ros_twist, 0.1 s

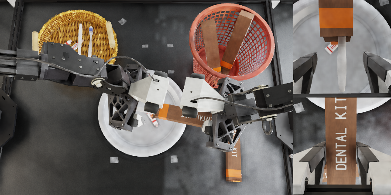R -19 -146 149, 7 24 -97, 97 -24 1, 35. L 14 -1 116, -12 -43 -89, -97 25 1, 59. Camera -155 2 803, 28 -1 -96, 0 -100 1

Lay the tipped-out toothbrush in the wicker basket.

right_twist: {linear: {x: 0.000, y: 0.000, z: 0.000}, angular: {x: 0.00, y: 0.00, z: 0.00}}
right_gripper: {position: 0.000}
left_twist: {linear: {x: 0.001, y: 0.006, z: 0.003}, angular: {x: 0.00, y: 0.00, z: 0.00}}
left_gripper: {position: 0.060}
